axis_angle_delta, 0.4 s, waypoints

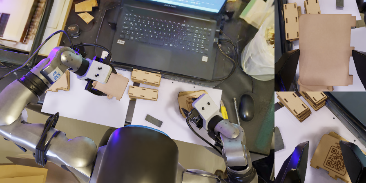R 203 -127 92, 42 57 -70, 81 -59 0, 42. L 216 135 106, -12 -66 -74, -98 18 0, 71. Camera 103 27 761, 16 3 -99, 21 -98 1

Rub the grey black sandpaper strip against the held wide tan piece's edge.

right position: -1.1 1.9 -1.1; rotation: -0.58 0.27 0.77 6.1; gripper: 3.7
left position: -0.3 -0.2 0.1; rotation: -0.49 0.31 0.81 4.5; gripper: 5.6
